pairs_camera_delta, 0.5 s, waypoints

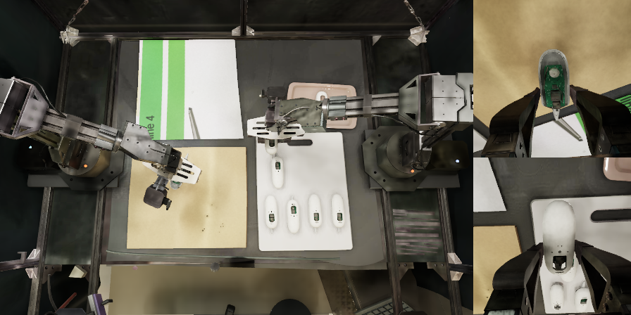R 102 -50 945, -1 22 97, 100 0 1, 37. L -164 41 933, 0 22 97, -94 -34 8, 36. Camera 986, 0 -22 -98

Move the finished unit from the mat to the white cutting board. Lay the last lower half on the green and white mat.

R: position x=+96 y=+81 z=+6 rotation rx=-0.3 ry=+0.7 rz=-0.6 grip=-7 | L: position x=+92 y=-137 z=+30 rotation rx=-0.2 ry=-2.9 rz=-14.0 grip=-4
